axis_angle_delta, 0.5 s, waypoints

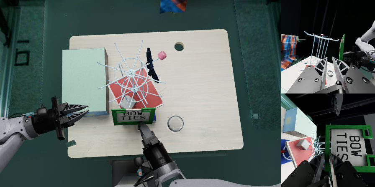R 242 -45 355, 91 38 -18, 22 -5 98, 12. L 289 126 392, 27 -96 -1, -93 -26 26, 14. Camera 149 -38 1163, 23 -1 -97, -5 -100 0

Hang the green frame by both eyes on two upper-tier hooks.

right position: 0.7 0.0 -0.5; rotation: -0.52 0.84 0.15 0.2; gripper: 0.0
left position: 0.0 0.0 0.0; rotation: -0.16 0.98 -0.08 0.1; gripper: 1.3
